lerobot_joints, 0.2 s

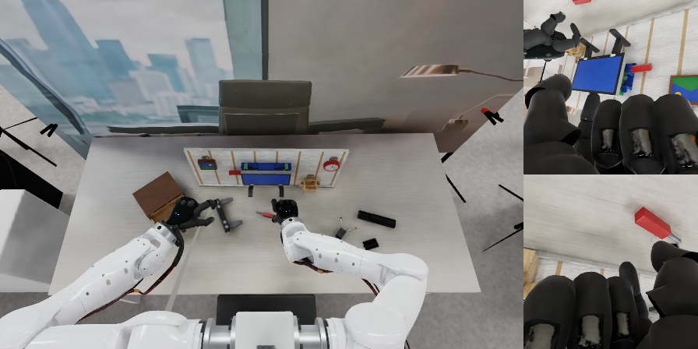R joints -52 -51 4 -101 -29 50 -2, 444 -50 71, 14 46 -88, -97 26 -2, 24, tips -18 -132 192, -8 -161 191, -19 -118 105, -9 -115 98, 5 -116 88. L joints -76 1 116 -123 14 -3 28, 380 165 256, 4 -81 -59, 98 -7 16, 23, tips -17 140 199, -12 165 191, -13 122 113, 1 121 103, 13 122 91. Camera 22 -5 1233, 45 1 -89, -2 -100 -2
{"right_j1.pos": -52.2, "right_j2.pos": -51.1, "right_j3.pos": 4.3, "right_j4.pos": -101.0, "right_j5.pos": -28.9, "right_j6.pos": 50.2, "right_j7.pos": -2.0, "right_grip.pos": 24, "right_thumb_x.pos": -18.2, "right_thumb_y.pos": -131.7, "right_thumb_z.pos": 191.8, "right_index_x.pos": -8.1, "right_index_y.pos": -160.6, "right_index_z.pos": 191.4, "right_middle_x.pos": -19.1, "right_middle_y.pos": -117.5, "right_middle_z.pos": 104.6, "right_ring_x.pos": -8.5, "right_ring_y.pos": -115.4, "right_ring_z.pos": 98.4, "right_little_x.pos": 4.7, "right_little_y.pos": -116.2, "right_little_z.pos": 88.0, "left_j1.pos": -76.3, "left_j2.pos": 1.2, "left_j3.pos": 115.9, "left_j4.pos": -122.8, "left_j5.pos": 13.5, "left_j6.pos": -3.3, "left_j7.pos": 27.5, "left_grip.pos": 25, "left_thumb_x.pos": -17.3, "left_thumb_y.pos": 139.7, "left_thumb_z.pos": 198.7, "left_index_x.pos": -12.0, "left_index_y.pos": 164.9, "left_index_z.pos": 191.3, "left_middle_x.pos": -12.9, "left_middle_y.pos": 121.8, "left_middle_z.pos": 113.3, "left_ring_x.pos": 1.4, "left_ring_y.pos": 121.0, "left_ring_z.pos": 102.8, "left_little_x.pos": 13.3, "left_little_y.pos": 122.0, "left_little_z.pos": 90.5}

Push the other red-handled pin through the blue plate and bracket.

{"right_j1.pos": -52.9, "right_j2.pos": -54.8, "right_j3.pos": 4.9, "right_j4.pos": -97.8, "right_j5.pos": -30.4, "right_j6.pos": 51.6, "right_j7.pos": 0.2, "right_grip.pos": 26, "right_thumb_x.pos": -17.3, "right_thumb_y.pos": -131.8, "right_thumb_z.pos": 191.7, "right_index_x.pos": -8.1, "right_index_y.pos": -160.5, "right_index_z.pos": 191.4, "right_middle_x.pos": -19.1, "right_middle_y.pos": -117.6, "right_middle_z.pos": 104.5, "right_ring_x.pos": -8.5, "right_ring_y.pos": -115.4, "right_ring_z.pos": 98.3, "right_little_x.pos": 4.7, "right_little_y.pos": -116.2, "right_little_z.pos": 88.0, "left_j1.pos": -75.0, "left_j2.pos": -4.6, "left_j3.pos": 117.0, "left_j4.pos": -123.0, "left_j5.pos": 9.7, "left_j6.pos": -5.4, "left_j7.pos": 32.6, "left_grip.pos": 27, "left_thumb_x.pos": -16.4, "left_thumb_y.pos": 140.4, "left_thumb_z.pos": 198.3, "left_index_x.pos": -11.7, "left_index_y.pos": 164.5, "left_index_z.pos": 191.0, "left_middle_x.pos": -13.0, "left_middle_y.pos": 121.8, "left_middle_z.pos": 113.2, "left_ring_x.pos": 1.2, "left_ring_y.pos": 121.0, "left_ring_z.pos": 102.6, "left_little_x.pos": 13.2, "left_little_y.pos": 122.0, "left_little_z.pos": 90.4}
